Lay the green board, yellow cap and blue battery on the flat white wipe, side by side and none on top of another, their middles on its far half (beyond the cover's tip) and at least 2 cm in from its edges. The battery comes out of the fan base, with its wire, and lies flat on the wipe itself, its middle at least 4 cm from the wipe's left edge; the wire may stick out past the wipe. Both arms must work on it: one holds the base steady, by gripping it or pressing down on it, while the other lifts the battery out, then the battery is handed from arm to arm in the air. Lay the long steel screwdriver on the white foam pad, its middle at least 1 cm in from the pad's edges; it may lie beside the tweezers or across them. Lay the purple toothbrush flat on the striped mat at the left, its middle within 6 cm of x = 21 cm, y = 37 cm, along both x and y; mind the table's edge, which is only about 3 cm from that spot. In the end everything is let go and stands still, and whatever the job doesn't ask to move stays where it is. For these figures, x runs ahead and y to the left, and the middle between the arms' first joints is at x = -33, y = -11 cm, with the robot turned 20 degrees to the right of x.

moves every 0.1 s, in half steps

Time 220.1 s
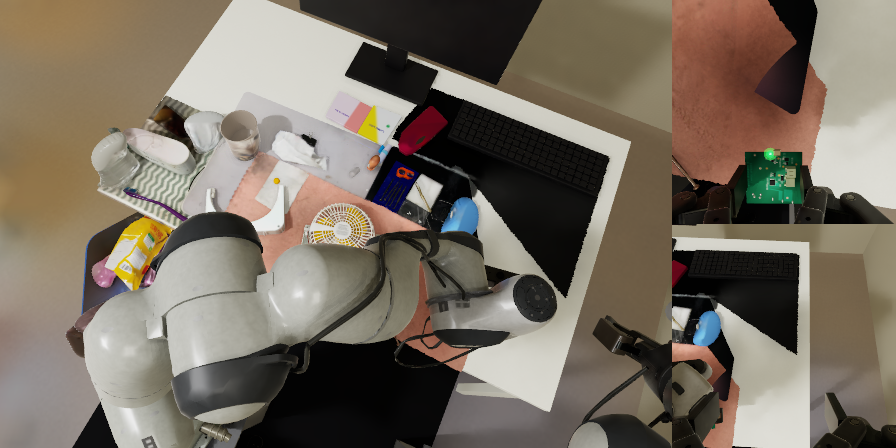C570 R612676272522586546592498460088e533635140 L568752283500600500596501472047e468622273

L501474494
L499482496
L498492499
hold
L498506500
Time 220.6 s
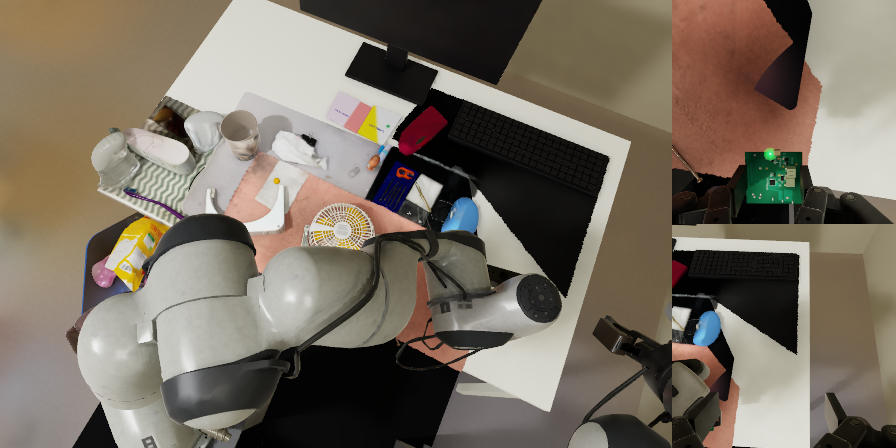C570 R612676272522586546592498460088e533635140 L568748283500600500596500471047e466621272

L498506500
L500504502
hold
L504502501
L504502501
L504502501
L504502501
L504502499
L502502508e503502503
L496504528e500502508
L486508561500502500490e496502515
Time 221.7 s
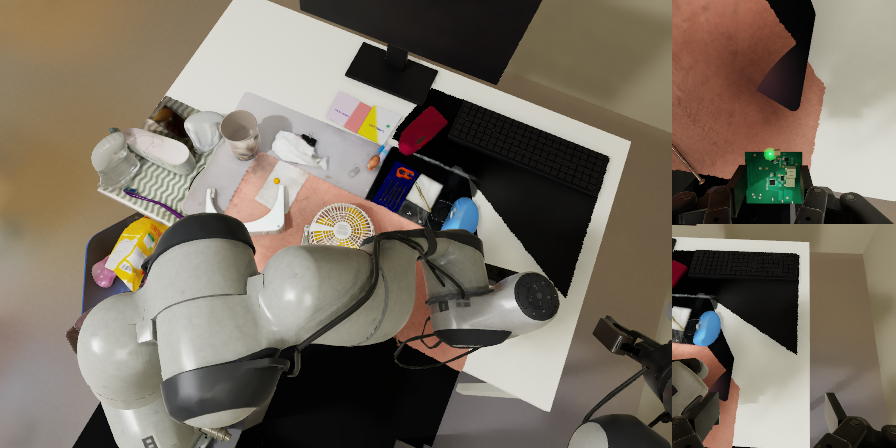C570 R612676272522586546592498460088e533635140 L567749284500600500596500471047e466621273

L473512599498504500490e492502525
L457516636498506500490e488502534
L440520667e483500539
L420522688500506500490e476500545
L400522699500508500490e470500546
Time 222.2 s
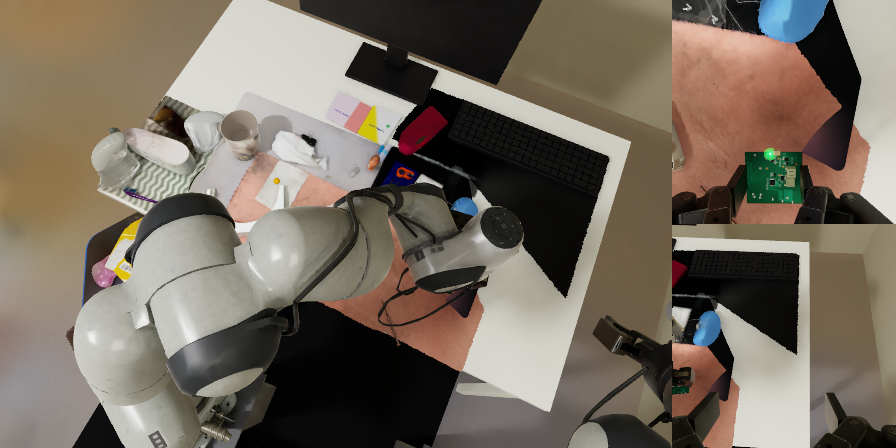C570 R612676272522586546592498460088e533635140 L557751313499600499595501467047e463621280

L379522704500510500490e466498547
L359522705500510500490e460498549
L341520701500510500490e456496546
L324518691500510500490e451496543
L311516678501510498490e448494539
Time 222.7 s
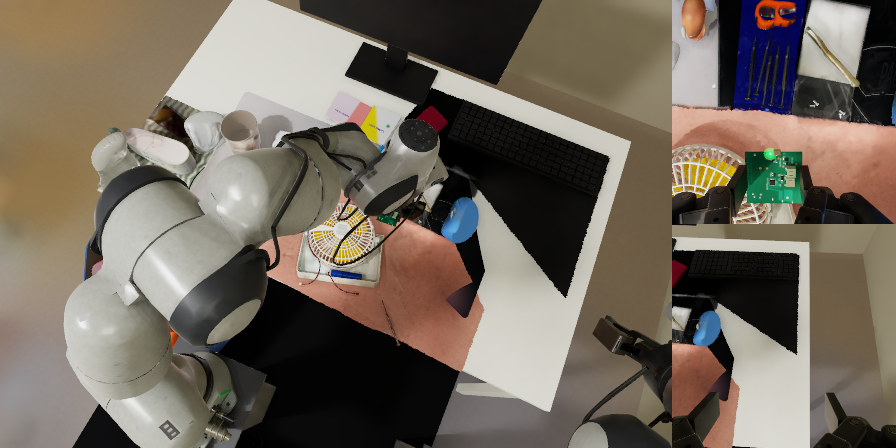C570 R612676272522586546592498460088e533635140 L528756354499600499592500461047e455621290

L303514661501510498490e446494534
L297510640502508500490e446494530
L300506619502508500490e446492523
L309502596502508500490e448492517
L325500576502508500490e453492511
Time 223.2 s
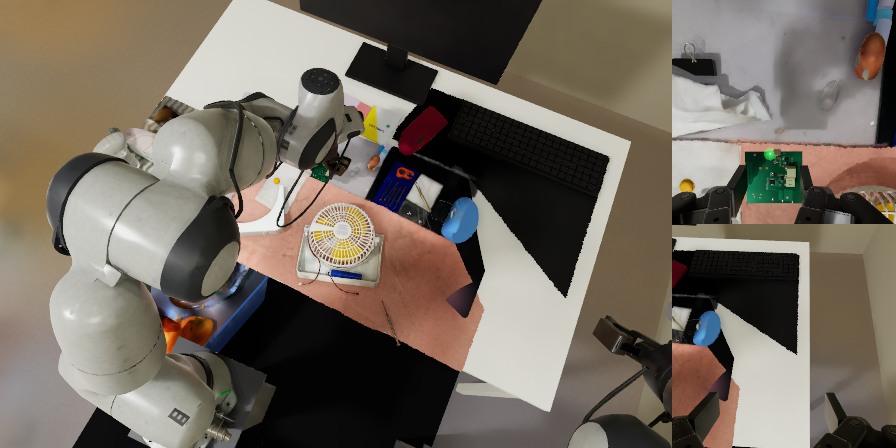C570 R612676272522586546592498460088e533635140 L488759382500600499590500457047e445621297

L343500557502508500490e458492506
L370498540502506500490e466492502
L401496526e473492500
L437496513e483492496
L472494503e492494494
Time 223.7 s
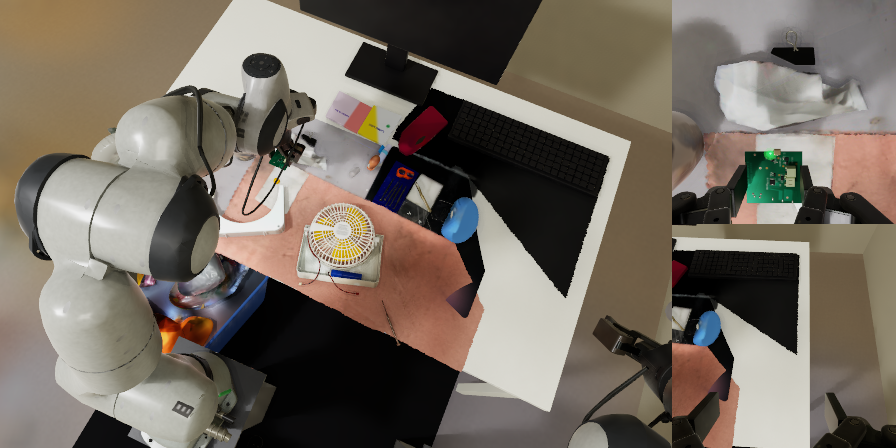C570 R612676272522586546592498460088e533635140 L465760390500600499589500455047e439621299

L493494496
L502492493
L502492493
L503492495
L503492495
L503494495
L503496495
